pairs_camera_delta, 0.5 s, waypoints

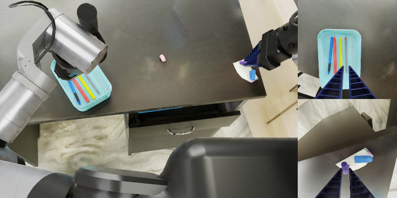R 307 -114 965, -37 28 89, -21 91 -37, 16. L -178 -84 840, -15 4 99, 81 -56 15, 13. Camera 1160, 6 -37 -93

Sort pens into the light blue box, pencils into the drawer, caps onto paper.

R: rotation rx=-0.2 ry=+0.1 rz=-0.1 grip=+8 | L: position x=+0 y=+1 z=+1 rotation rx=+0.0 ry=-0.1 rz=+0.0 grip=+1
